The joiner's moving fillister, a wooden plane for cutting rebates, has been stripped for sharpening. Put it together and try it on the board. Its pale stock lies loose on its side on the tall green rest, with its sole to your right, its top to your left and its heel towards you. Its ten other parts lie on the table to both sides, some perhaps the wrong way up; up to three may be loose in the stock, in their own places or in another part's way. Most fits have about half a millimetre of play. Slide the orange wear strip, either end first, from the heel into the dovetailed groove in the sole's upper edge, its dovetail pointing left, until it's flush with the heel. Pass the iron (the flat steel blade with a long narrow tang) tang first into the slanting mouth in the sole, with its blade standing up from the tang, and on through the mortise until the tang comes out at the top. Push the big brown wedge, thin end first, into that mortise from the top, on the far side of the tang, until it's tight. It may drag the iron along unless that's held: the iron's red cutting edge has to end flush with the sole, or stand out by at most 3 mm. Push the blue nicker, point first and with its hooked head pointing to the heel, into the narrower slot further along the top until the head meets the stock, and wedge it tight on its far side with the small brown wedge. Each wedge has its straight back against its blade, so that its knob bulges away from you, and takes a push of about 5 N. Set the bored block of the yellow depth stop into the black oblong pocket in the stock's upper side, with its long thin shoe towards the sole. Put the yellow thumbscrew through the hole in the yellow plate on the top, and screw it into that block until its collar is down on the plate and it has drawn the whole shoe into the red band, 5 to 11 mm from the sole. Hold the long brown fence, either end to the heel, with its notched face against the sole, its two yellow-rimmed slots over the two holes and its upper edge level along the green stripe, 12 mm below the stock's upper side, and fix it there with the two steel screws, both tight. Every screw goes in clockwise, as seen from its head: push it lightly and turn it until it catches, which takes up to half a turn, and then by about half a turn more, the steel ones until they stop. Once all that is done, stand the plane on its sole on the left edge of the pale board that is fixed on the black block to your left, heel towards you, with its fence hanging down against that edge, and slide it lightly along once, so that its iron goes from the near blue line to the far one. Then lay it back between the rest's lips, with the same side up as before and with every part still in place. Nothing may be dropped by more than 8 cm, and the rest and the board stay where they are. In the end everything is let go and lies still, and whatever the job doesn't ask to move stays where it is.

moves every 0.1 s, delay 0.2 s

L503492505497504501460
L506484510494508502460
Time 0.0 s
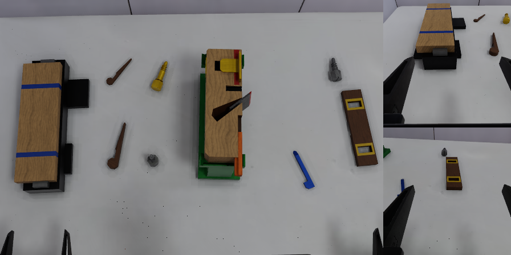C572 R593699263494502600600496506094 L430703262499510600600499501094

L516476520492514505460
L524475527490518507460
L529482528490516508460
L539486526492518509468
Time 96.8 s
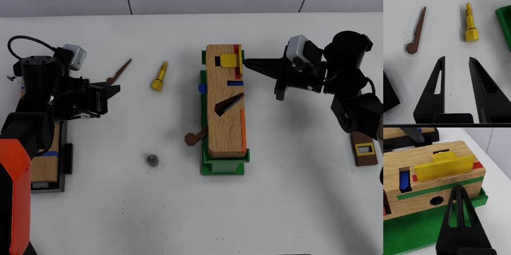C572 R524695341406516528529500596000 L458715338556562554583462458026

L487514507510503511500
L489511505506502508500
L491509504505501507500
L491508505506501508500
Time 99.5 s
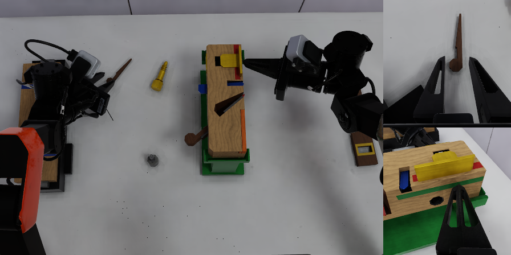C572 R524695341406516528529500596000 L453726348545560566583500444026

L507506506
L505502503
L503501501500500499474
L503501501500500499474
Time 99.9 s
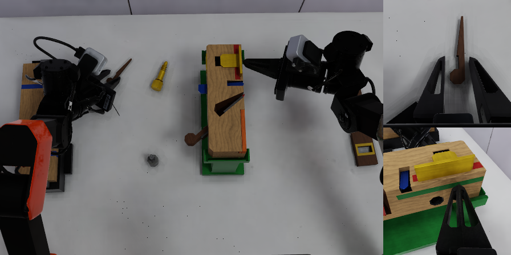C572 R524695341406516528529500596000 L455730351545560566583500444026

L502501500499500499487
L501501500499500500495
L501500500500500500495
L501500499500500500495
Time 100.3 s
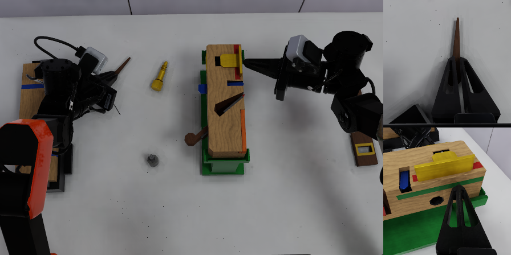C572 R524695341406516528529500596000 L455730351545560566583499444006

L499491500
L497481500
L497474500
L497468502
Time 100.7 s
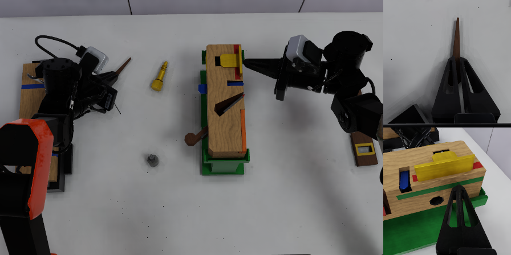C572 R524695341406516528529500596000 L456730351545561565583498444006

L498476503504500500495
L498486503503500500495
L498494501
L498496501
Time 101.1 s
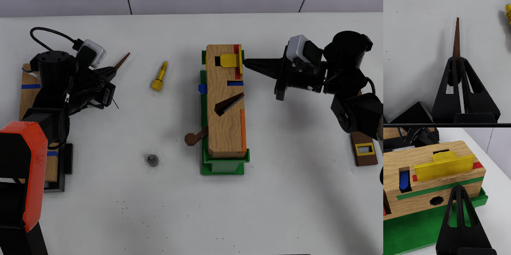C572 R524695341406516528529500596000 L456722351546561565583498444006

L498496501
L498496501
L498498501
hold
hold
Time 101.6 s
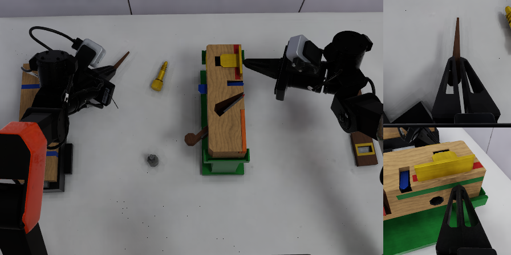C572 R524695341406516528529500596000 L456722351545560566583499444006

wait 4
L508495501500505501495
L517491503499510501495
L523484503498514501495
L525480501498517501495
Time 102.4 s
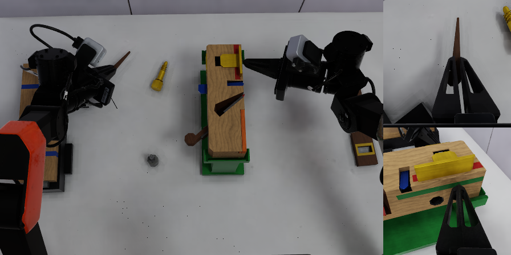C572 R524695341406516528529500596000 L457719351549561563579500439006

L527480497498518501495
L526480494499518500495
L526481490499518499495
L525483488499517499495
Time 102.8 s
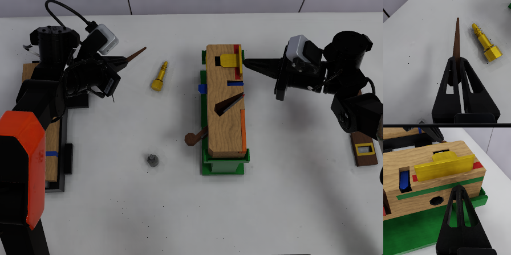C572 R524695341406516528529500596000 L465712351560562550564500423005

L525485485500517499495
L525486483500518498495
L524488481500518496495
L523490481500517496495
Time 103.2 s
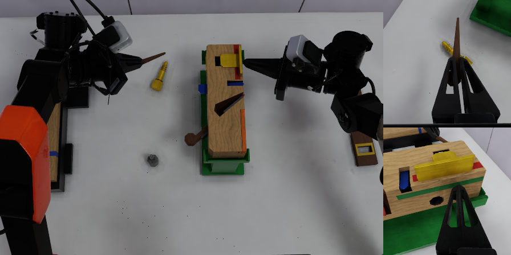C572 R524695341406516528529500596000 L476703345573561531540499408005

L521494481500516496495
L519495483500514495495
L514498487499511496495
L512501489499509497495
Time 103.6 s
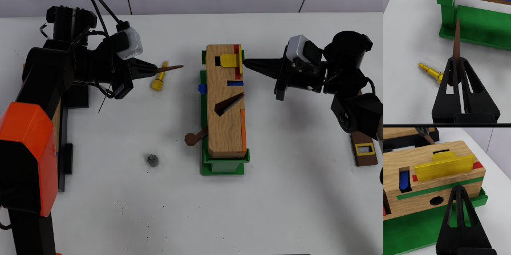C572 R524695341406516528529500596000 L483699338582555515518500402005

L511502491500507497495
L510502492500506497495
L509501492499506498495
L507502493499504499495
